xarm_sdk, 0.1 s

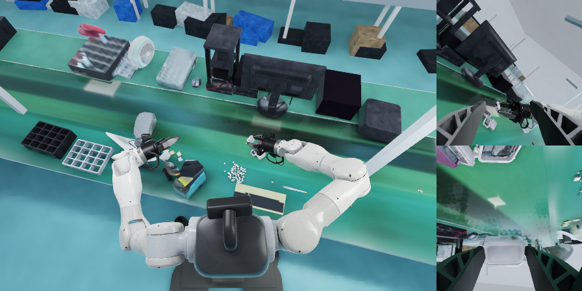R 527 -174 123, 57 68 -46, -76 65 2, 43. L 478 203 268, 42 -91 2, -59 -26 76, 52. Camera -110 26 1211, 49 -2 -87, -7 -100 -2
right.set_servo_cartesian([526.6, -174.4, 123.2, 177.5, 62.4, -133.0])
right.set_gripper_position(447)
left.set_servo_cartesian([478.0, 203.1, 268.2, 88.5, -40.5, 26.1])
left.set_gripper_position(538)

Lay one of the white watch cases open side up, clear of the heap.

right.set_servo_cartesian([527.5, -169.7, 132.6, 168.3, 71.0, -139.4])
right.set_gripper_position(338)
left.set_servo_cartesian([480.5, 193.6, 263.5, 89.0, -35.5, 23.8])
left.set_gripper_position(536)
